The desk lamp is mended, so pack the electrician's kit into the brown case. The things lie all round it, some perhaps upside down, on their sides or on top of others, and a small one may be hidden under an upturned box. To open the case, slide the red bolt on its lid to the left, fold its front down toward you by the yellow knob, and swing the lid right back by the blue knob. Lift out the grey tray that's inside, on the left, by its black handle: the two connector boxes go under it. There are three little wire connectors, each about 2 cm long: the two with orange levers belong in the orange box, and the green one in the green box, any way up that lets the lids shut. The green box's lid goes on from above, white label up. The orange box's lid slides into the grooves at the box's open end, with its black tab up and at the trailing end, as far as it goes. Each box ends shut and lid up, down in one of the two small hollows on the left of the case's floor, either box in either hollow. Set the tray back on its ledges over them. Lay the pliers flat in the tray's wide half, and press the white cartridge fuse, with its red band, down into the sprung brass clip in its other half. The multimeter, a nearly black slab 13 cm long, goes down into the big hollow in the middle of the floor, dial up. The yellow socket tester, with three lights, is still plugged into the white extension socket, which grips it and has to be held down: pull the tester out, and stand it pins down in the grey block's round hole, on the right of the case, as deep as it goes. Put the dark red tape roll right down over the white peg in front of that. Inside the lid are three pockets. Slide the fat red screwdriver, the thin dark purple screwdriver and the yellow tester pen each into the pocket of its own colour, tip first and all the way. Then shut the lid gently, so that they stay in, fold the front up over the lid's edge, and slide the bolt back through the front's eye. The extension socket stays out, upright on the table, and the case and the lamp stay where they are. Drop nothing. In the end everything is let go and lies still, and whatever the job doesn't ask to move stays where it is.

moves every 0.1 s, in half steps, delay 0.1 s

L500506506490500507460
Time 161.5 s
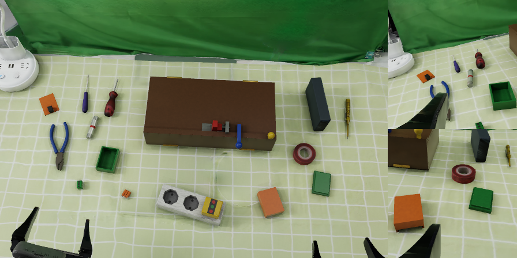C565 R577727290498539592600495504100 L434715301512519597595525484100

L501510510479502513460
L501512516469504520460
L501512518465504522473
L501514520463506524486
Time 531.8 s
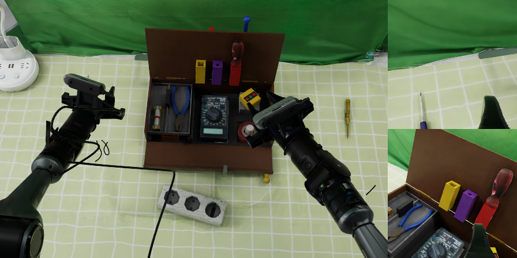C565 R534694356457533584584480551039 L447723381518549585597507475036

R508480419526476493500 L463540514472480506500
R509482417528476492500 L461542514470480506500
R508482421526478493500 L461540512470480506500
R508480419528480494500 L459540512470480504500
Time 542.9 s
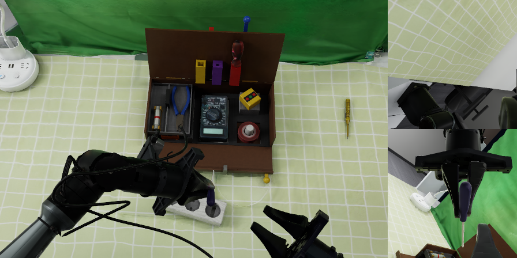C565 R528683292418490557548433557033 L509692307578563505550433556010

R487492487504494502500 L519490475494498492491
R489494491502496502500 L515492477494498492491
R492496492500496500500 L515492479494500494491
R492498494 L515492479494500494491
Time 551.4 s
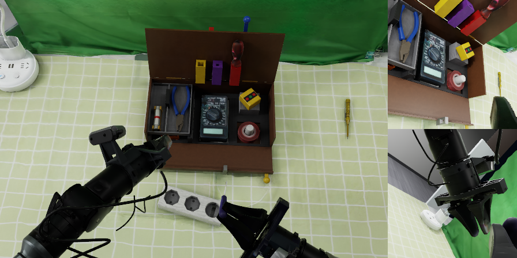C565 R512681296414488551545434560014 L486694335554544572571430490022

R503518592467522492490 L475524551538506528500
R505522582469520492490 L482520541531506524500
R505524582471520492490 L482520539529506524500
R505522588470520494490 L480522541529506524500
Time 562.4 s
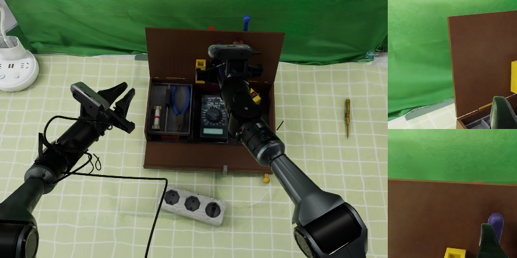C565 R517703394486536592599507513028 L465708372557515581582500442022

hold
hold
hold
hold
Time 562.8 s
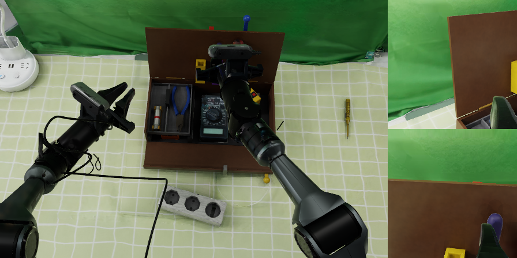C565 R517703394486536592599507513028 L465708372557515581582500442022

R517510487494502500500
R537518474490504501500
R556530465484504499500
R570536464482506499500
R578538468480506499500
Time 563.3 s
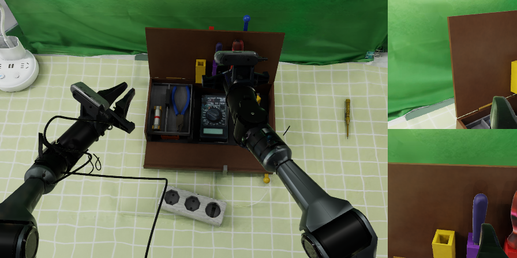C565 R522706389488541590599507510028 L465708372557515581582500442022

R579538476480504499500
R577538482478504501500
R577540486478504501500
R554528491486502501500
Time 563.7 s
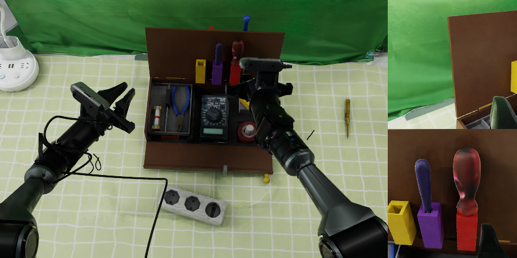C565 R536712384493552585600507504028 L465708372557515581582500442022

R554528493486502501500
R560528495484502501500
R572534494482502499500
R554526495486502501500
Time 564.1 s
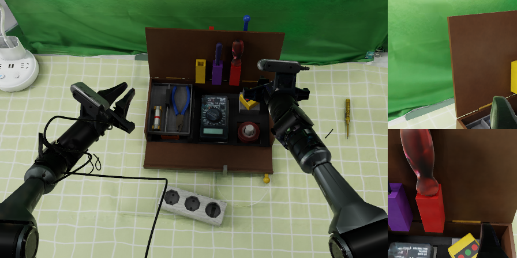C565 R547717382495562578600507501028 L465708372557515581582500442022

R558528493484504499500
R566532492482504499500
R580536492480506499500
R560526497486504501500
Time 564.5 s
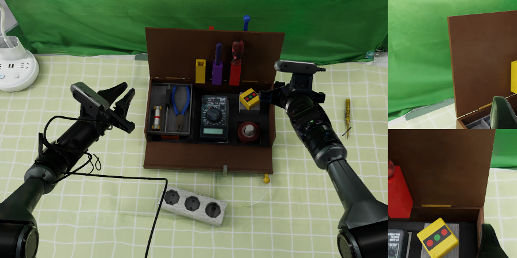C565 R556722381497569573600506499028 L465708372557515581582500442022

R558528497486504499500
R564534498484504499500
R578540498480506499500
R560534499486506501500
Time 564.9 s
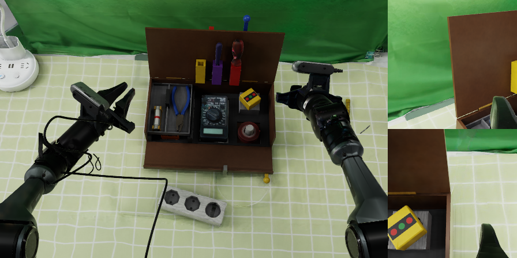C565 R566725379499575566600505496028 L465708372557515581582500442022

R560534499486506499500
R566534498484506499500
R582540497480506499500
R562532499484506501500
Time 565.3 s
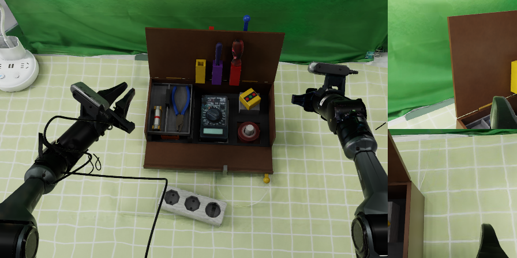C565 R577730378501581558600504493028 L465708372557515581582500442022

R560532501484506499500
R566534504484506499500
R580540506480506499500
R562532505486506501500
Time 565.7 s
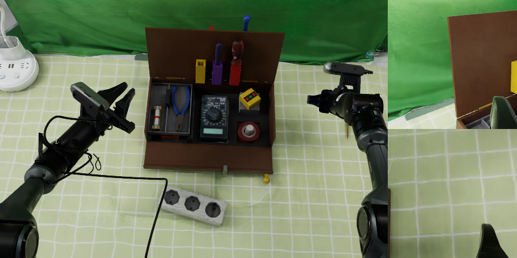C565 R589735378503587549599502489028 L465708372557515581582500442022

R555530509486506501500
R549526513488504501500
R551526515488504499500
R549526511488504499500
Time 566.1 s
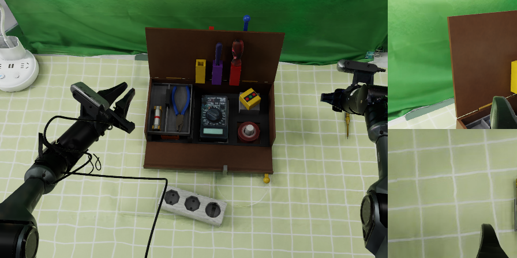C565 R597739379504591542599501487028 L465708372557515581582500442022

R536522508492504500500
R531518508494504500500
R529516508496504500500
R527514511496504500500
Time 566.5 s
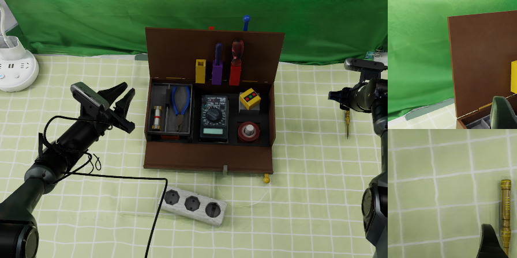C565 R601741381505592538599501485028 L465708372557515581582500442022

R525514509496502498500
R525514509496502498500
R525514509496502498500
R522514507
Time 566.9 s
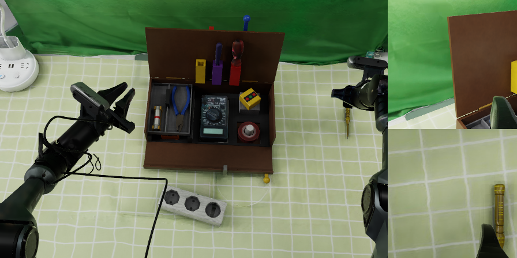C565 R603742382505593536599501485028 L465708372557515581582500442022

R518512503
R516510501
R514508501
R512508503
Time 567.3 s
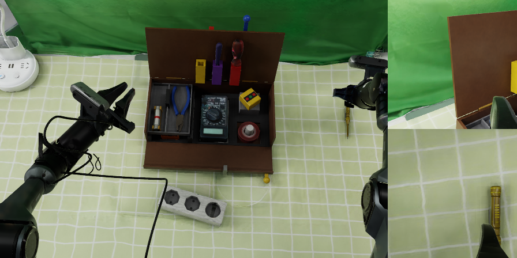C565 R604743382505593536599500485028 L465708372557515581582500442022

R512508503
R512508501
R510506499
R508504502
R504502502
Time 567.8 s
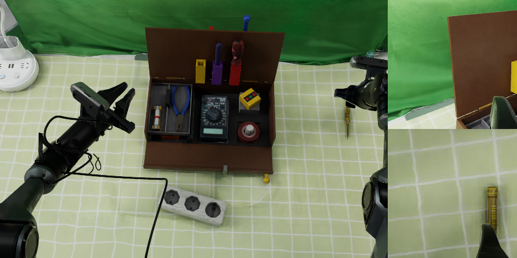C565 R605743382505593535599500484028 L465708372557515581582500442022

hold
hold
hold
R500514508500502500500
R499532516
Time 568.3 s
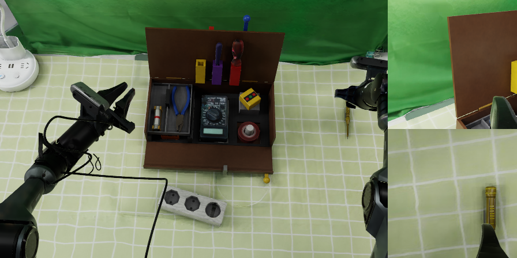C565 R606744383506593535599500484028 L465708372557515581582500442022

R499546518
R497552520
R497544520
R495536518
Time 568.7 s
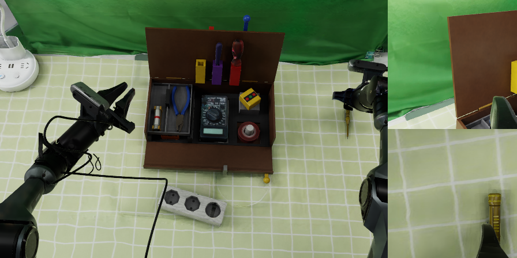C565 R607752385506594534599500484028 L465708372557515581582500442022

R493532516
R493530514
R493520512
R492508508
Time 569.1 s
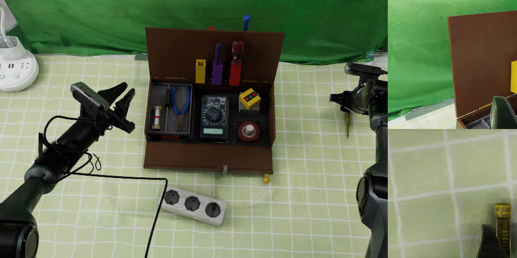C565 R607758386506594534599500484028 L465708372557515581582500442022

R492500506
R492496506
R492496504502500502471
R492498504502500502471
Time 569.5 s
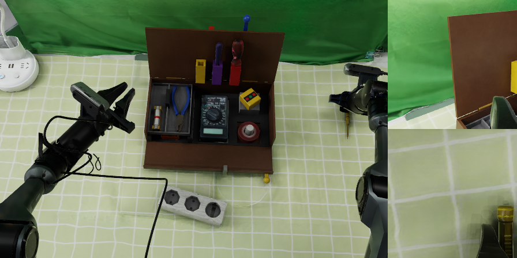C565 R607758387506594534599500484021 L465708372557515581582500442022

R492498504500500502486
R494498502500500502490
R496500500500500500490
R498502496498500500490
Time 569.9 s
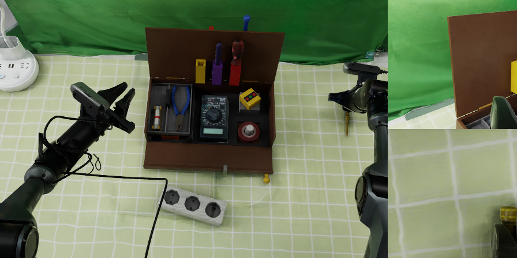C565 R606758388506593535599500484010 L465708372557515581582500442022

R498502496
R500502496
R499478490
R499454484
R493430478500500500490
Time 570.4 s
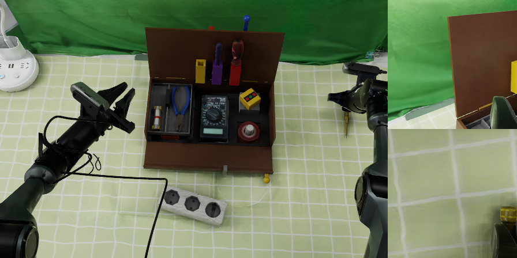C565 R606757387506594534599500484010 L465708372557515581582500442022

R489412477504500500490
R465422480512494501490
R441436485518490503490
R429450492522488503490
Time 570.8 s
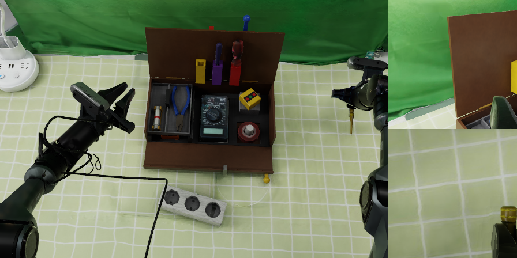C565 R604745383506593537599500484010 L465708372557515581582500442023

R422452498526484503490
R420452498530484502490
R420448498532484502490
R446460503524490501490
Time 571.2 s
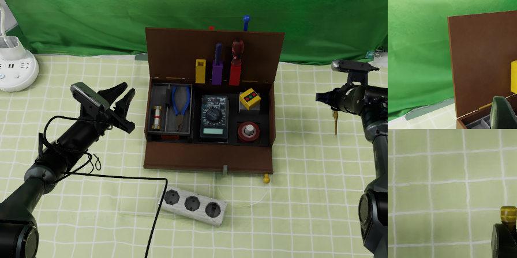C565 R590739381500588548600504493010 L465708372557515581582500442023

R446458505524490501490
R440456503526488501490
R426452502530486502490
R444460505524490501490
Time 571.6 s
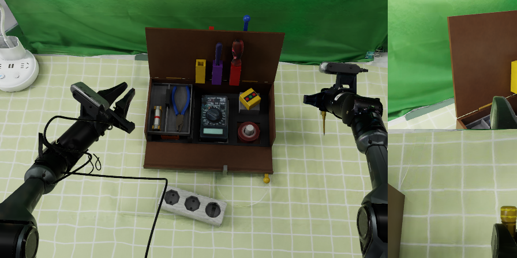C565 R580733381496581558600505499010 L465708372557515581582500442023

R442458507524490501490
R436454508526490503490
R428448508532488502490
R448458509524492503490
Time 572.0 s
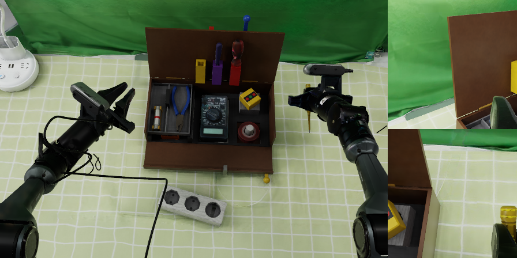C565 R568727381490572569600507507010 L465708372557515581582500442023

R447456511526492503490
R439454511528492502490
R431448512532492502490
R449456511526494501490
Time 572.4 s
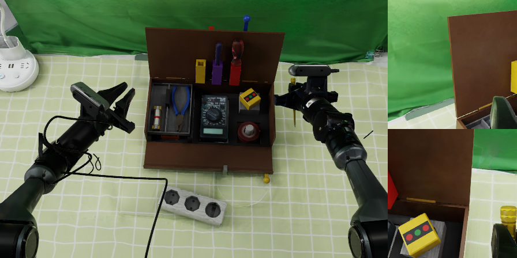C565 R559723382486564576599507512010 L465708372557515581582500442023

R447456511526494503490
R441452511528494504490
R431446512532492504490
R450456509524494503490
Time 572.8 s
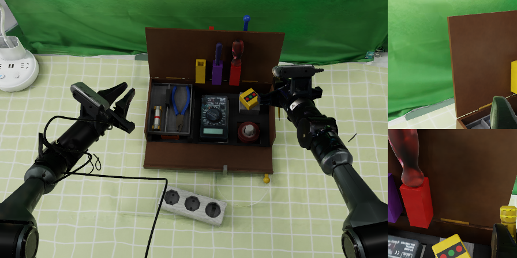C565 R549718384482553583598507517010 L465708372557515581582500442023

R449456511526496505490
R443452513528496506490
R435448516532496506490
R427450520534496506490
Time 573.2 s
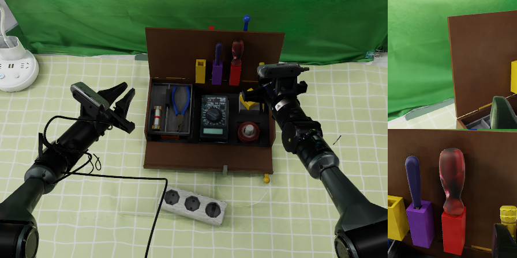C565 R539711386477540589597508522010 L465708372557515581582500442023

R425450524536496508490
R431448526535498508490
R433444528537500510490
R431444528537500512490
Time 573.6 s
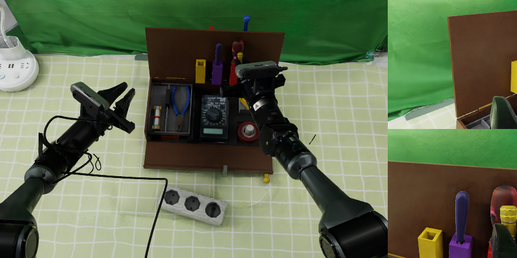C565 R524704389473522594596508526010 L465708372557515581582500442023

R437448528535502510490
R437448528535502510490
R439448525535500510490
R447450523533500510490
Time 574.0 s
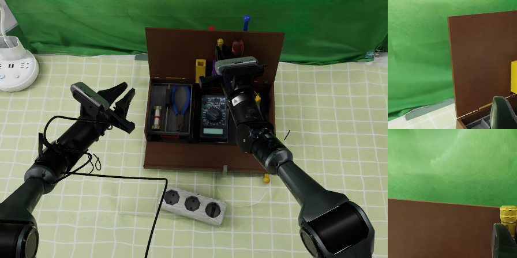C565 R512698394471503596596509528010 L465708372557515581582500442023

R467464514522502507490
R475474517518502505490
R477482523516502503490
R479484525516502503490
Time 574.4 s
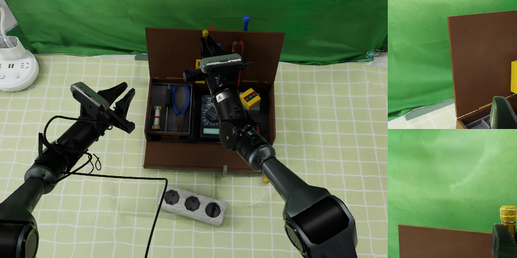C565 R506694397471492595595510530010 L465708372557515581582500442023

R485488519512502501490
R495492516510502499490
R501494516508502500490
R503496516506502500490
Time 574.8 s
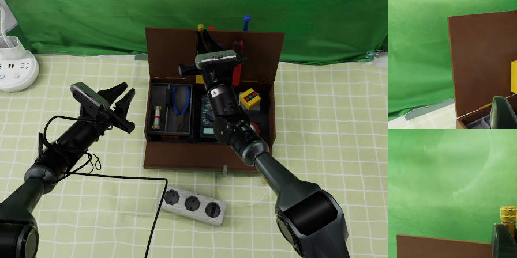C565 R504695400471489595595509530010 L465708372557515581582500442023

R501498516
R503498516
R505500518
R507500514
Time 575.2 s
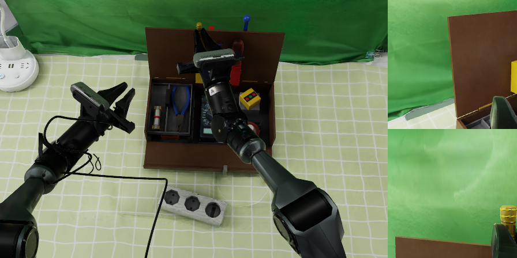C565 R503696402471487595595510530010 L465708372557515581582500442023

R507498510
R504496506
R504494504
R504494504
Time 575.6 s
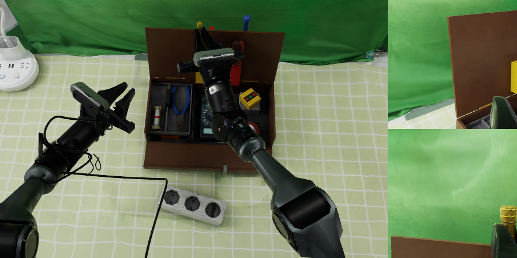C565 R503696403471487595595510530010 L465708372557515581582500442023

R504494504
R504494504
R504496502
hold
hold
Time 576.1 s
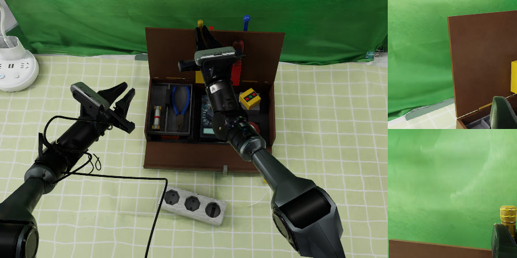C565 R504695403472487595595509530010 L465708372557515581582500442023

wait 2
R502504502500498496490
R504510504500498494490
R504510504
R502508502
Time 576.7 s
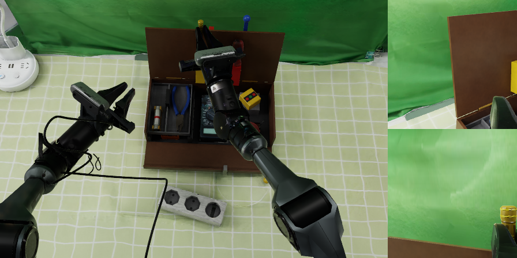C565 R504695404471487595595506530010 L465708372557515581582500442023

R500508500
R500508500
R500514498
R498518498
R498520496
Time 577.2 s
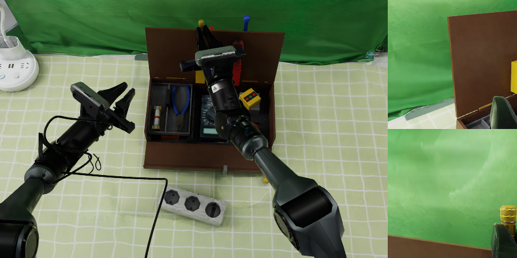C565 R504696404470487595595505531010 L465708372557515581582500442023

R498520494
R498516494
R496514494
R496510494
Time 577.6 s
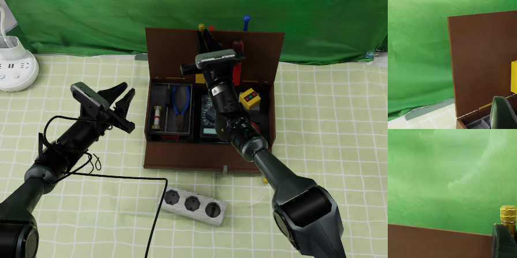C565 R505699404470488595595505530010 L465708372557515581582500442023

R496506494
R496502494
R494500494
R496500496
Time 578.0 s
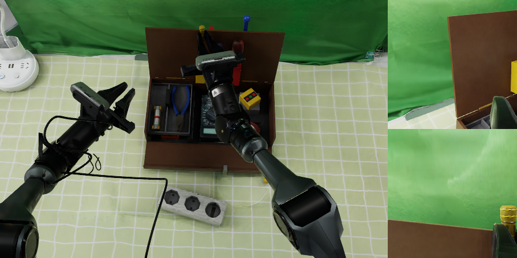C565 R505700404471488595595505530010 L465708372557515581582500442023

R496500496
hold
hold
hold
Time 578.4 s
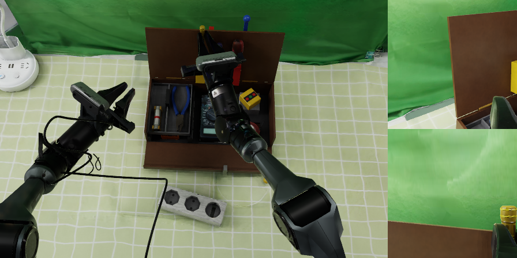C565 R505700403471487595595506530010 L465708372557515581582500442023

hold
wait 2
R500516498
R500532494
R500544492
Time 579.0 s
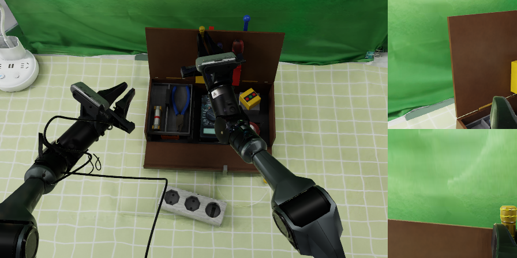C565 R505701403471487595595506530010 L465708372557515581582500442023

R497548490
R497542490
R497538490
R498530492
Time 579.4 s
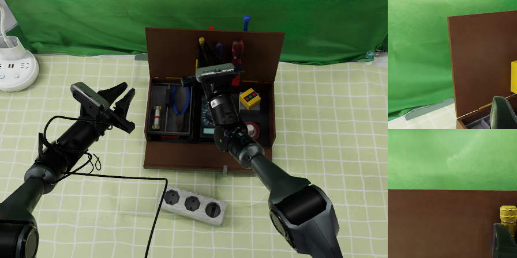C565 R505710401471488595595506530010 L465708372557515581582500442023

R498528494
R500516496
R500506498
hold
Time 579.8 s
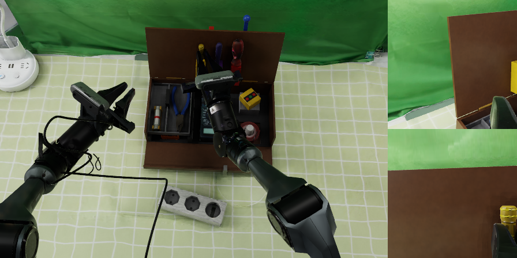C565 R505714400471488595595506530010 L465708372557515581582500442023

hold
R500498500500500500516
R500498500500500500516
R500498500500500500511
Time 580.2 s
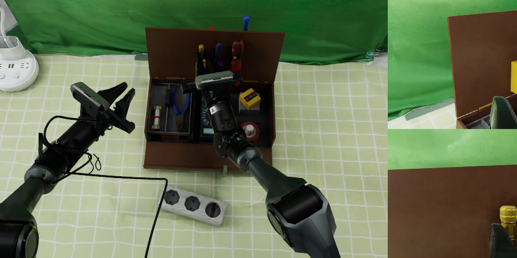C565 R505714400471488595595506530019 L465708372557515581582500442023

hold
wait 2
R503492488
R507488480
R509484477
